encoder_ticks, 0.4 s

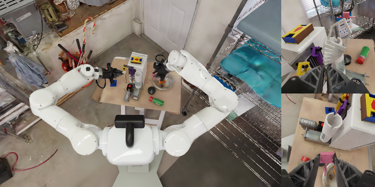R joints 28 -36 -23 -97 50 30 58, 462 -127 279, 18 46 -87, 98 -5 18, 21. L joints -29 -33 49 -96 -76 -9 -36, 486 93 247, 30 -84 -46, -95 -22 -21, 6. Camera -152 -43 1199, 45 0 -89, 2 -100 0
2364,1643,1790,948,2613,2389,2711,21,1719,1673,2601,956,1188,1945,1644,6

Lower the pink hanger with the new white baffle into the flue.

2308,1694,1908,970,2857,2367,2606,0,1787,1697,2507,761,865,2006,1941,0
